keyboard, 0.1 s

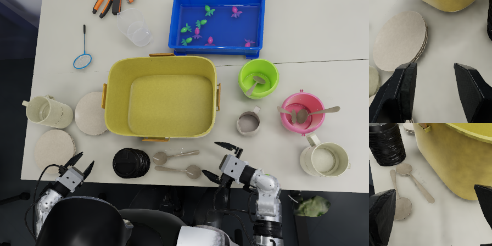R -64 765 26, -85 33 40, 43 2 90, 83. L -460 781 24, 33 55 77, 65 46 -61, 37. Camera 874, -18 97 16, 98 18 0

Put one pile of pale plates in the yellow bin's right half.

L> a2 f2 w4 i1 e1 j4 x1
